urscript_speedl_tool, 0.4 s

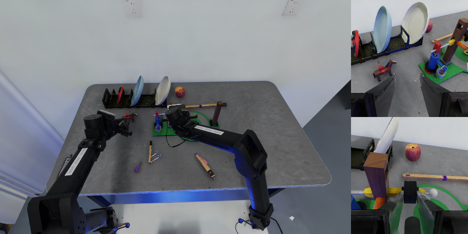R 26 688 587, 0 47 88, 99 -11 5, 20. L -233 642 493, 32 47 82, 93 0 -37, 37. Camera 832, 1 78 63, 100 -1 0

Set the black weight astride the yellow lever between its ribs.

speedl(in_tool([-0.013, 0.002, 0.006, 0.14, 0.00, 0.26]), a=5) # right
rq_move(255) # right
speedl(in_tool([0.000, 0.000, 0.000, 0.00, 0.00, 0.00]), a=5) # left
rq_move(149) # left
